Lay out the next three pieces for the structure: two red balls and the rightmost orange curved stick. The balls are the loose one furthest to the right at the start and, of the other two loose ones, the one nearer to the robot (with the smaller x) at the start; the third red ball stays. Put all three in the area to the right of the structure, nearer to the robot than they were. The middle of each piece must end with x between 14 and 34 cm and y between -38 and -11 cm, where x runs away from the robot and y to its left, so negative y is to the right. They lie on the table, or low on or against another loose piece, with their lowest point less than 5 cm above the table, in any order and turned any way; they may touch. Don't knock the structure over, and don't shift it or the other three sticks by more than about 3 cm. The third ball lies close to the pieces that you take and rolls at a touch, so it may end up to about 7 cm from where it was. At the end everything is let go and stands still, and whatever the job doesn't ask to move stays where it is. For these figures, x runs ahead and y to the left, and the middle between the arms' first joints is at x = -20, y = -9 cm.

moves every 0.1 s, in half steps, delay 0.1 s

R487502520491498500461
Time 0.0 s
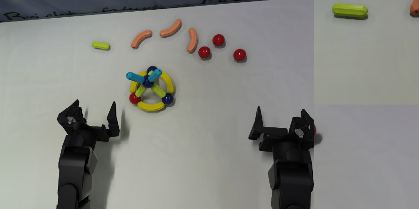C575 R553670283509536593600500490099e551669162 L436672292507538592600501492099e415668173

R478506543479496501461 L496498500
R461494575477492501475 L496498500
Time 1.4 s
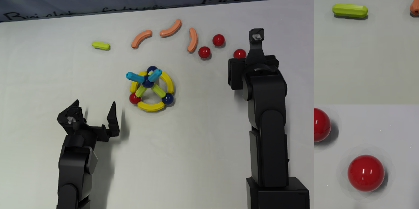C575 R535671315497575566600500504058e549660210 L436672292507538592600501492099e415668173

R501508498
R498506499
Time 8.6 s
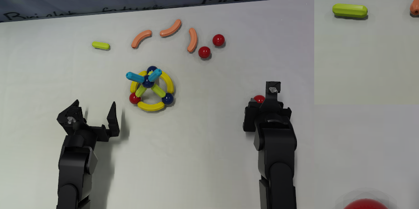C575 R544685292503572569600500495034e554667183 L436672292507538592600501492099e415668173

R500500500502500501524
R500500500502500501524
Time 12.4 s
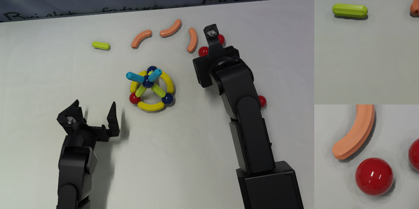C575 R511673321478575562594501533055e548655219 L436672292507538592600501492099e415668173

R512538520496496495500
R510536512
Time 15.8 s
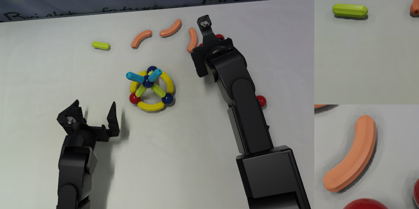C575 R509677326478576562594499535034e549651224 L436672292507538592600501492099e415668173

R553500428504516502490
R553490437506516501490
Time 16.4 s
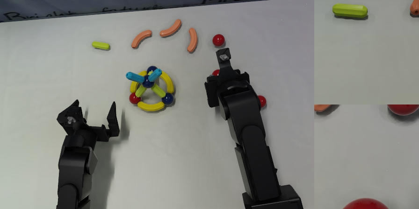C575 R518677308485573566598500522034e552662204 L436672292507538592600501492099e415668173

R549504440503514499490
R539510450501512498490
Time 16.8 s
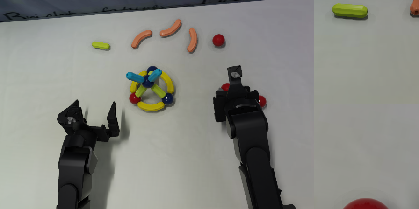C575 R523678299490572568599500514034e553665195 L436672292507538592600501492099e415668173

R525528482498504499490
R525530482496506498490
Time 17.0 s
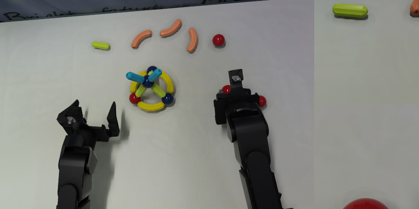C575 R524679297490571569599501513034e553666193 L436672292507538592600501492099e415668173

R523524487
R523522487
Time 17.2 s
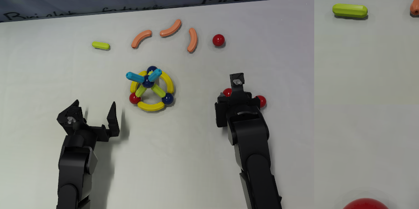C575 R524681296491571569599501512034e553666191 L436672292507538592600501492099e415668173

R523524487
R523526487
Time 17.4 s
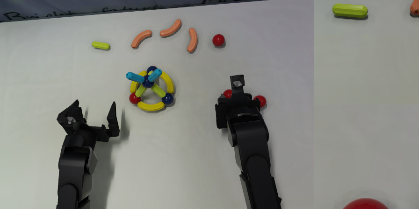C575 R525682296491571570599501512034e553666190 L436672292507538592600501492099e415668173

R523526487498504499490
R522522489
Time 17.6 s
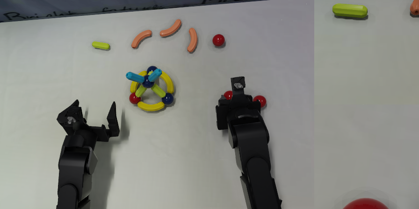C575 R525683295491571570599501512034e553666189 L436672292507538592600501492099e415668173

R520520488
R519514494
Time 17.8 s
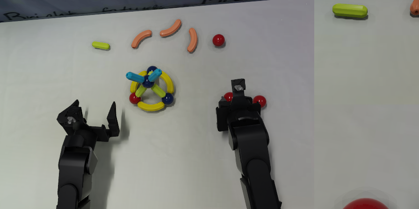C575 R525684294491571570599501511034e553667188 L436672292507538592600501492099e415668173

R519512494
R519512494
R519512494
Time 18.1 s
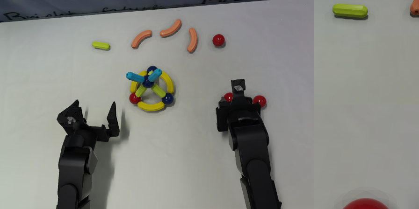C575 R525684294491571570599501511034e553667188 L436672292507538592600501492099e415668173

R513510496
R508508497
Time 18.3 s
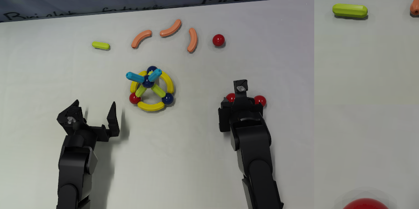C575 R527684294492571570599500510034e554667187 L436672292507538592600501492099e415668173

R503506499
R503504499
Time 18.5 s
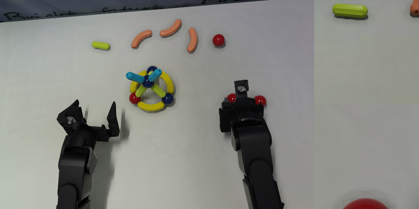C575 R527685294493571570599500510034e554667187 L436672292507538592600501492099e415668173

hold
hold
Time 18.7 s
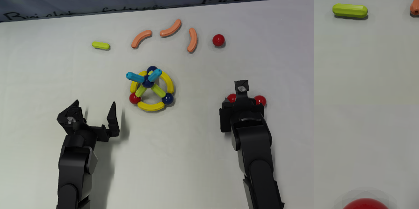C575 R527685294493571570599500510034e554667187 L436672292507538592600501492099e415668173

R500500500500500500524
R500500500500500500524
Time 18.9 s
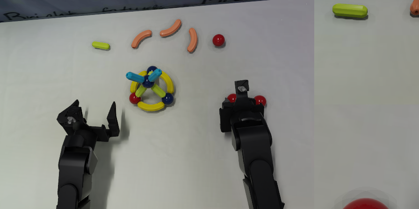C575 R528685294493571570599500510036e554667187 L436672292507538592600501492099e415668173

R500500500500500500517
hold
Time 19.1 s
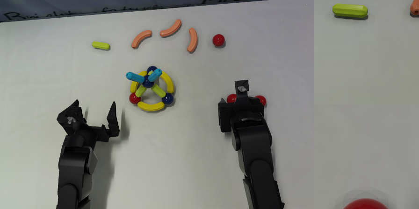C575 R528685294493571570599500510054e554667187 L436672292507538592600501492099e415668173

hold
hold
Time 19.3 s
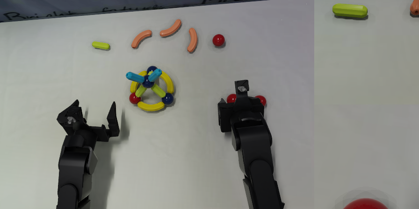C575 R528685294493571570599500510055e554667187 L436672292507538592600501492099e415668173

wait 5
R500476500
R500450500
R484418530500500500500
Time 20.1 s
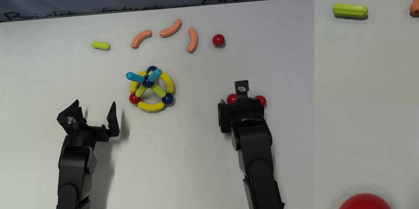C575 R528685292493574567600500510055e554667188 L436672292507538592600501492099e415668173

R466402557498500499500
R444410595500498500500
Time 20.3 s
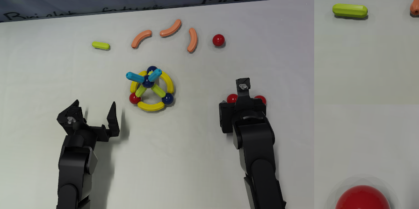C575 R528681293495577563600499509055e554666191 L436672292507538592600501492099e415668173

R421444605496496503500
R416486596487496500500
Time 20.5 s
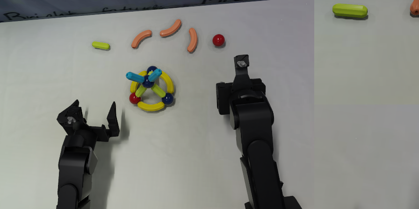C575 R524671303495576564600500508055e551663203 L436672292507538592600501492099e415668173

R421496592485496499500
R427490588488498498500
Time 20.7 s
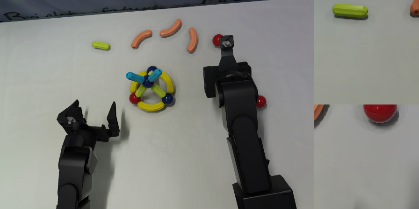C575 R517671312494580560600501509055e546659213 L436672292507538592600501492099e415668173

R431486586488498496500e465430603
R441490562490496497500e480438582
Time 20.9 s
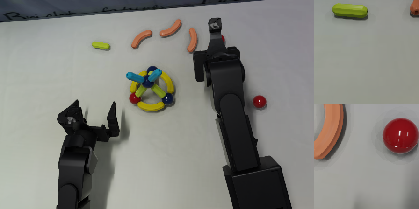C575 R512670321495582556600501508055e542653223 L436672292507538592600501492099e415668173

R456492545493494496500
R471494521
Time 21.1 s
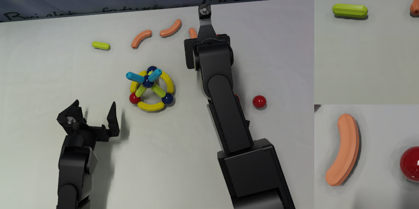C575 R509669327496584554600500509055e540647230 L436672292507538592600501492099e415668173

R475496505
R478492502
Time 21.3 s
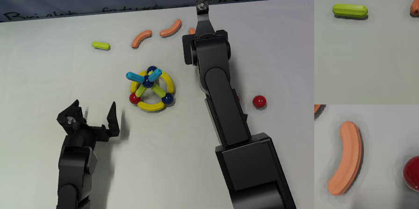C575 R508670328496585553600499509055e540646232 L436672292507538592600501492099e415668173

R480492503
R479492501
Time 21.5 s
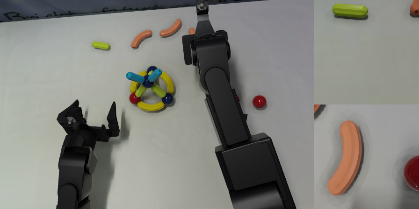C575 R508670328496585553600499509055e540646232 L436672292507538592600501492099e415668173

R481490502
R483492502
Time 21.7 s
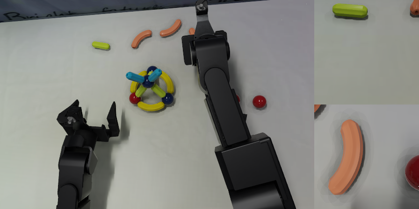C575 R507670328496585552600500509055e539646232 L436672292507538592600501492099e415668173

R489492503
R495494502
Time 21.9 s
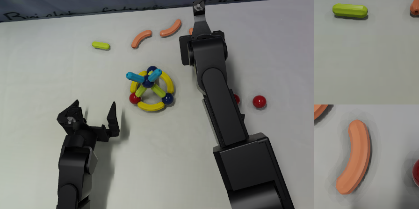C575 R506670328495585552600500510055e539646232 L436672292507538592600501492099e415668173

R499494502
R499494502
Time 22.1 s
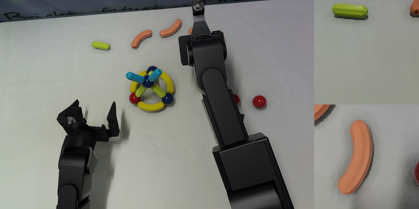C575 R505670328495585552600500510055e539646233 L436672292507538592600501492099e415668173

R499494502
R499496502
hold
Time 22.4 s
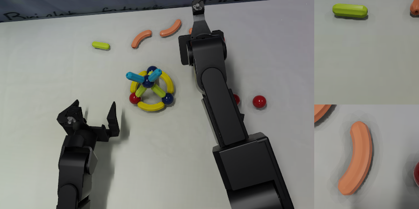C575 R505670328495585553600500510055e539645233 L436672292507538592600501492099e415668173

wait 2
R497512514500500500495
R494528529500500500495
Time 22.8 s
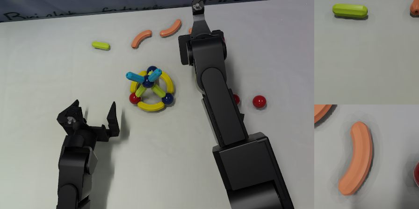C575 R505669329495584553600500510054e538645233 L436672292507538592600501492099e415668173

R493548539
R497558537494500499500
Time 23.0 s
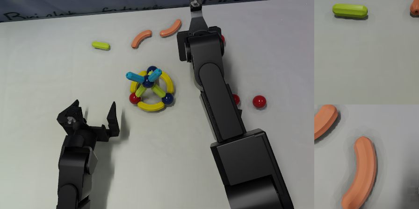C575 R504671333494583555599500511051e537643235 L436672292507538592600501492099e415668173

R501560528492500498500e498460535
R507544513492502498500e506472523
